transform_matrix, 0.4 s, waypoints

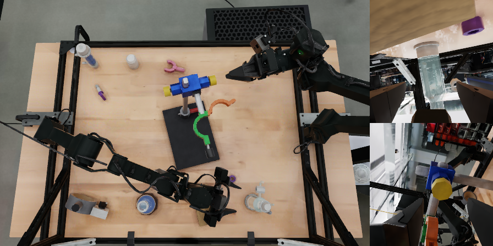R 110 -125 308, -26 96 1, 23 8 -97, 41. L -225 -163 76, -16 -92 -35, 96 -23 17, 69. Camera -160 -3 949, 21 1 -98, 0 -100 -1
right matrix: 0.937 0.230 -0.263 0.110 0.252 0.075 0.965 -0.125 0.242 -0.970 0.012 0.308; gripper: 0.041
left matrix: 0.243 0.956 -0.162 -0.225 0.311 -0.235 -0.921 -0.163 -0.919 0.174 -0.354 0.076; gripper: 0.069

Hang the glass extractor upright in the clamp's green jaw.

right matrix: 0.937 0.229 -0.263 0.110 0.253 0.074 0.965 -0.125 0.241 -0.970 0.011 0.308
left matrix: 0.044 0.988 -0.150 -0.236 0.246 -0.157 -0.956 -0.204 -0.968 0.005 -0.250 0.075; gripper: 0.070
